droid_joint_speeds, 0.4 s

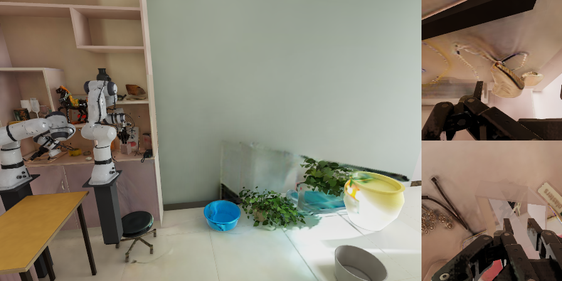R joints -20 7 19 -139 -8 148 25, 503 -315 114, 5 -2 -100, 38 93 -1, 25. L joints 88 -75 -119 -149 -54 150 -74, 390 440 30, -1 74 -67, -100 0 0, 86. Camera -1484 -930 711, 95 -12 -29, -12 -99 0

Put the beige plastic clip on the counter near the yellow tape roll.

[0.00, 0.00, 0.00, 0.00, 0.00, 0.00, 0.00, 0.72, 0.09, 0.00, -0.06, 0.02, -0.05, 0.07, 0.04, 0.02]
